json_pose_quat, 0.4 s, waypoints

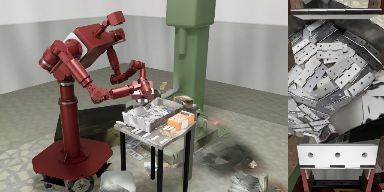R 381 13 165, -23 66 -71, -94 -34 -1, 63. L 363 60 155, 26 -72 -64, -94 -33 0, 74. Camera 1001 -1681 858, -32 88 -34, 94 34 0
{"right": {"position": [0.381, 0.013, 0.165], "rotation": [0.219, -0.759, 0.530, 0.307], "gripper": 0.063}, "left": {"position": [0.363, 0.060, 0.155], "rotation": [0.244, 0.739, -0.523, 0.348], "gripper": 0.074}}

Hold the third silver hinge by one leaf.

{"right": {"position": [0.378, 0.013, 0.165], "rotation": [0.220, -0.760, 0.528, 0.309], "gripper": 0.050}, "left": {"position": [0.364, 0.056, 0.154], "rotation": [0.243, 0.738, -0.523, 0.349]}}
